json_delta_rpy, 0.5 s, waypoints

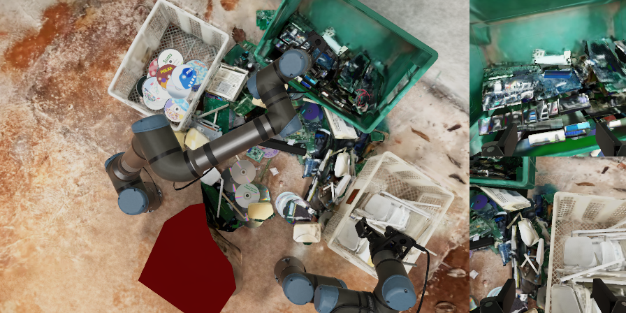R 369 -446 424, 47 1 -88, 0 -100 -1, 88. L 801 15 370, 48 -16 -86, -32 -95 0, 88. Camera 324 57 1482, 3 3 -100, 46 -89 -1

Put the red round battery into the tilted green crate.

{"left": {"position": {"x": -61.1, "y": 31.1, "z": 54.7}, "rotation": {"roll": 0.6, "pitch": 2.2, "yaw": 0.7}, "grip": 0.99}}
